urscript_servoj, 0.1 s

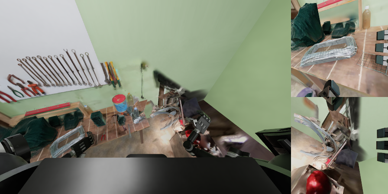R joints 105 -69 -125 -33 97 -92 -13, 524 -481 235, 61 19 -77, -19 98 9, 114, tips -112 -40 144, -161 -173 131, -137 -196 131, -110 -214 122. L joints -55 -85 -165 65 -101 -76 6, 298 659 83, 10 89 -45, 99 -6 10, 114, tips -112 41 144, -161 174 130, -136 197 129, -109 215 122. Torso joints 164. Base. Camera 40 2 991, 73 1 -68, 0 -100 -1
servoj([1.8268, -1.2062, -2.1868, -0.5800, 1.6851, -1.6009, -0.2310]) # right
rq_move(0) # right
set_thumb([-0.112, -0.040, 0.144]) # right
set_index([-0.161, -0.173, 0.131]) # right
set_middle([-0.137, -0.196, 0.131]) # right
set_ring([-0.110, -0.214, 0.122]) # right
servoj([-0.9524, -1.4864, -2.8854, 1.1403, -1.7667, -1.3218, 0.1026]) # left
rq_move(0) # left
set_thumb([-0.112, 0.041, 0.144]) # left
set_index([-0.161, 0.174, 0.130]) # left
set_middle([-0.136, 0.197, 0.129]) # left
set_ring([-0.109, 0.215, 0.122]) # left
set_torso([0.164])
set_base([0.000, 0.000, 0.0000])

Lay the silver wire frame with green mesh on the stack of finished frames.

set_ring([-0.109, -0.214, 0.123]) # right
servoj([-0.9576, -1.4724, -2.8602, 1.1277, -1.7768, -1.3045, 0.1052]) # left
set_middle([-0.135, 0.196, 0.130]) # left
set_base([0.000, 0.000, -0.0004])
